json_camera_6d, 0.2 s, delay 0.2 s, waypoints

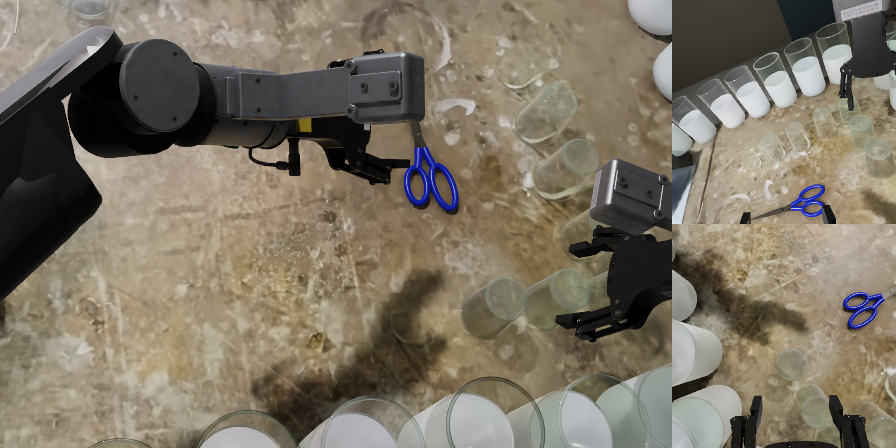R 221 55 814, -58 18 79, 29 -87 41, 64. L 48 -91 775, 69 -3 72, 3 100 2, 70. Camera 864, 21 -36 -91
{"right": {"position": [0.221, 0.055, 0.814], "rotation": [-0.764, -0.465, -0.448, 0.287, -0.866, 0.410], "gripper": 0.064}, "left": {"position": [0.048, -0.091, 0.775], "rotation": [0.719, -0.004, -0.695, 0.027, 0.999, 0.022], "gripper": 0.070}}

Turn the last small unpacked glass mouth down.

{"done": true}
